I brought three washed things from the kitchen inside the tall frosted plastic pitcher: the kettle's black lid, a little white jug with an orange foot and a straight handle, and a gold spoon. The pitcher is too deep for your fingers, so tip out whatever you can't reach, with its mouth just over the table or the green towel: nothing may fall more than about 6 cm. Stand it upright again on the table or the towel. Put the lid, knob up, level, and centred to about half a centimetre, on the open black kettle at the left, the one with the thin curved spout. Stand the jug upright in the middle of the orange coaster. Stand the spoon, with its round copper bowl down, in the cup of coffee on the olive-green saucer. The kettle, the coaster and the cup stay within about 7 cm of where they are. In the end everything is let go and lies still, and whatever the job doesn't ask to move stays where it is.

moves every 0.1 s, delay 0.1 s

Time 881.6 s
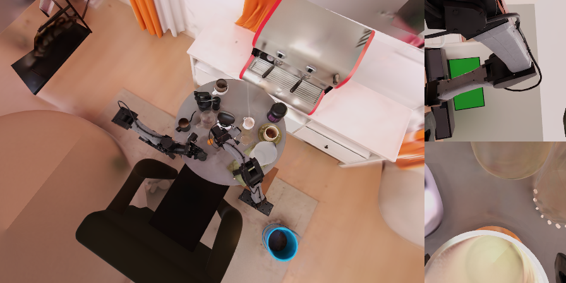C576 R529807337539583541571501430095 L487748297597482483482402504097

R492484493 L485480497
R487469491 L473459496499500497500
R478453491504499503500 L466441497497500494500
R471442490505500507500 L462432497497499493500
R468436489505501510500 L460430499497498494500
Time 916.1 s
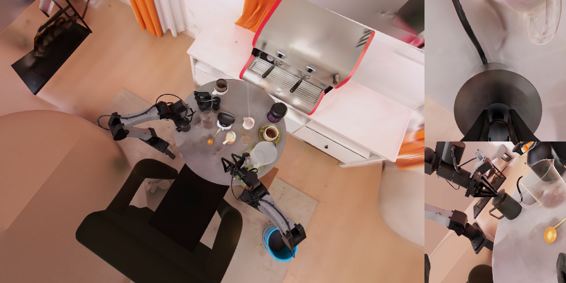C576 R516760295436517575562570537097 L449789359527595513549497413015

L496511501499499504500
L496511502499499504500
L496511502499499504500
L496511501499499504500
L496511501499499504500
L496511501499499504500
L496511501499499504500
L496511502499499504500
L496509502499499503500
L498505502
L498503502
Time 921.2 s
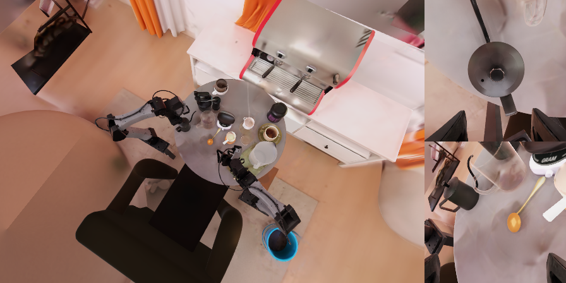C576 R511777308456550575580560507081 L443776356522597510550498414049

R489513536489517491492 L504487502
R488513536489517491492 L504490502
R488514535489517491492 L504491502
R487515535489517491492 L503491502
R486515535490517491492 L503491502
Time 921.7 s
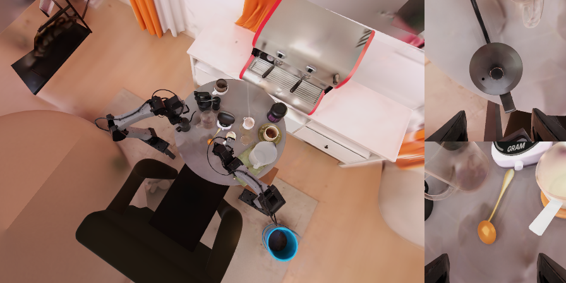C576 R507789320481572566588542479066 L443774356523597511550498414049

R486516536490517491492 L503492502
R486517536491517491492 L504491502
R490508526496513494492 L504491502
R492508524497512495492 L504491502
R494507523497511494492 L504491502
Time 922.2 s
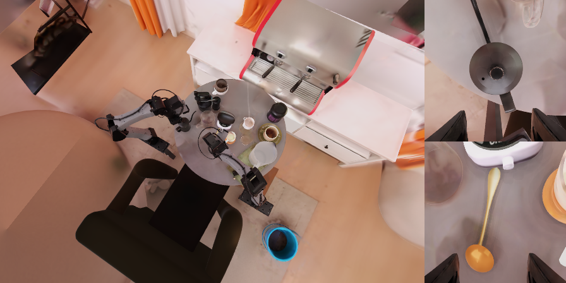C576 R502799331503585553588523458051 L443774356523597511550498414049

R492510525497510495492 L504491502
R496509517498508496492 L503494502
R499507515499506496492 L501498501
R500504515500506497492
R501505516500506496492
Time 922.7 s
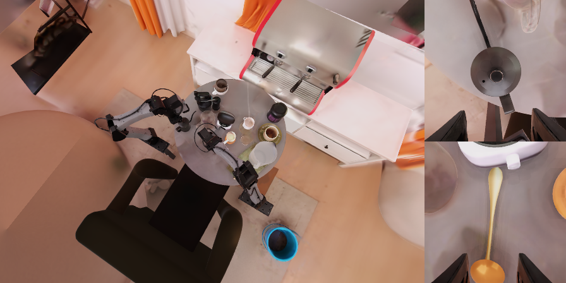C576 R499803336511588546585515450037 L444772357525596512550498414049

R503507514500505496492
R503507513500505496494
R503504511501504497500
R503504511502504497500
R504504510502504497500
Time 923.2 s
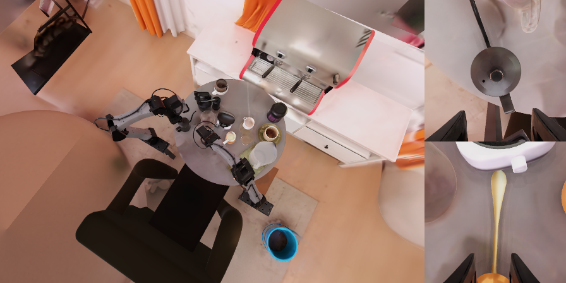C576 R498806338514589543584512447027 L444772357525596512550498414049

R504505511501503497500
R505504509501503497500
R505502508501503497500
R504501506502502498500
R504500506502502498500
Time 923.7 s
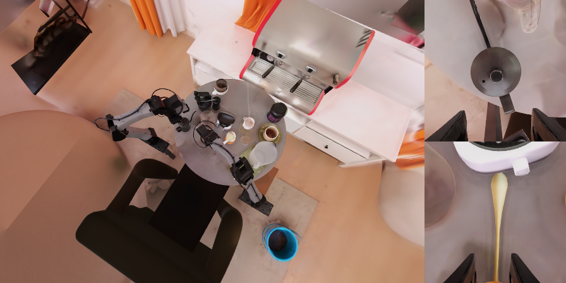C576 R498807339515589543584511446027 L444772357524596512550498414049

R504501506502502498500
R504501505502502498500
R504501505502502498500
R504501505502502497500
R505501505501502497500
R504501505501502497500
R504501505502502498500
R504501505502502498500
R504501505501502497500
R504501505501502497500
R504501505501502498500
R504501506502502498500
R504501505502502498500
R504501505501502497500
R504501505501502497500
R504501505502502498500
R504501505502502498500
R504501505501502498500
R504501505501502497500
R504501505501502498500
R504501505502502498500
R506509509501503498500
R509515512500503499500
R509518513499503499500
R509520511498502498500
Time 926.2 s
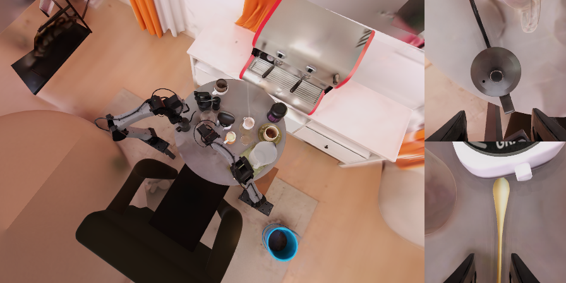C576 R499808342515589543583512445027 L444772357524596511550498413049

R505519509
R502515509
R502512509
R502512508499500500500
R502511507
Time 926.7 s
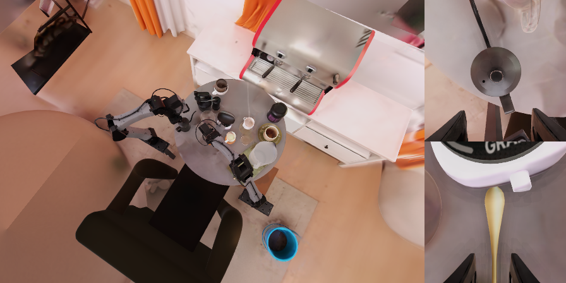C576 R501813344516589542582511444027 L444772357524596511550498413049

R502511507
R501511507
R501510507
R501508506
R501507505
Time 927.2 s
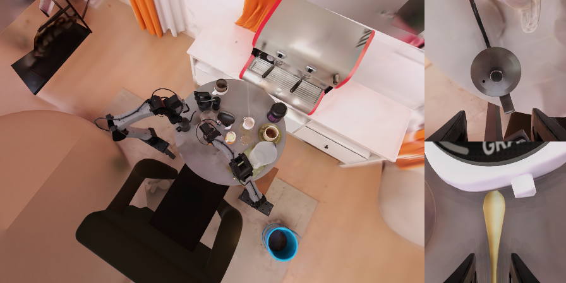C576 R502816345516590541582511443027 L444772357524596511550498413049

R501505505
R500505504
R500505504
R500505505
R500505505
R500505505
R500505505
R500504505
R500503504
R501503502
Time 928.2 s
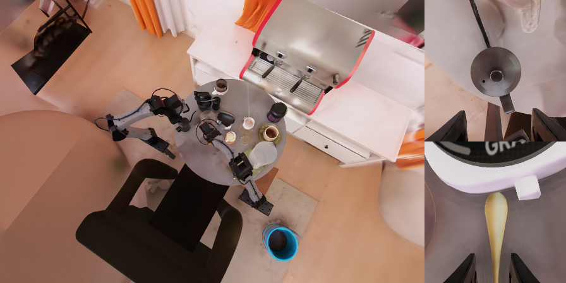C576 R502817346516590541582511444027 L444772357524596511550498413049

R501503502
R502503502
R501503502
R502503502
R502503502
R501503502
R501503502
R501503502
R502503502
R502503502
R502503501
R502503501
R502503501
R502504501500501499495
R502506501500501499495
R501505501500501499490
R501505500500500499490
R501505500500500499491
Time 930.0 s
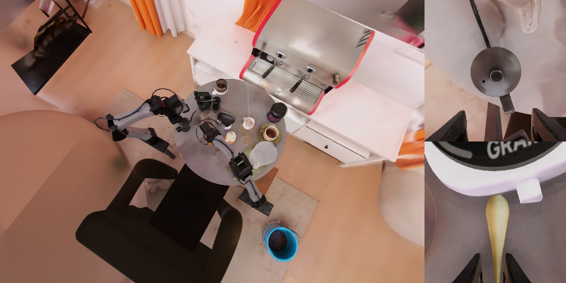C576 R502817346516590541582511444017 L444772357524596511550498413049

R501505499500500499493
R501505498499500499494
R502505498499500499495
R502505498499500499495
R502505498499500499495
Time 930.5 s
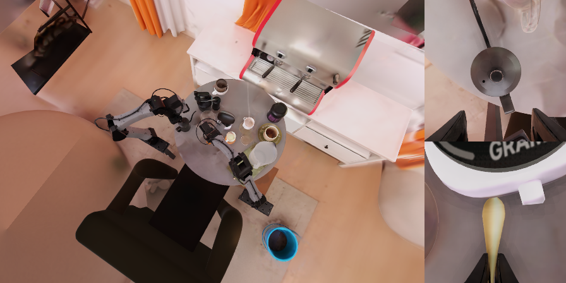C576 R502817347516589542582512444008 L444772357524596511550498413049

R502505498499500499505
R502505498
R502504498
R502504498
R502504498
R502505498
R502504498
R502504498
R501504498
R502504498
R502505498
R502504498
R502504498
R502505498
R502505498
R502505498
R502504498
R502504498
R502504498
R500500494
R497495490
R493490480500499500500
R489485470500498500500
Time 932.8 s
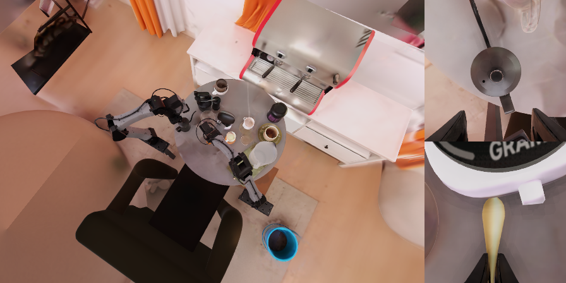C576 R502817346516589542582512444008 L444772357524596511550498413049

R484484459500496500500
R478482454500495501500
R480482462501496502500
R480482464502496504500
R481482465503497504500
